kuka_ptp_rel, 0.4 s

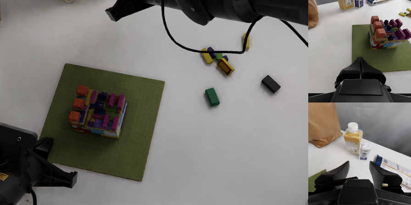R joints 40 116 -69 -8 -3 2, 487 -75 116, 72 33 -61, 46 -89 6, 57. L joints -32 103 -15 1 -43 2, 271 132 13, 62 -39 -68, -54 -84 0, 0. Camera 8 -3 688, 39 -9 -92, -27 -96 -2

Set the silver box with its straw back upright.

R: PTP_REL {A1 -1.79, A2 2.08, A3 0.01, A4 -3.87, A5 -5.10, A6 4.50}
R: GRIP(57.7)
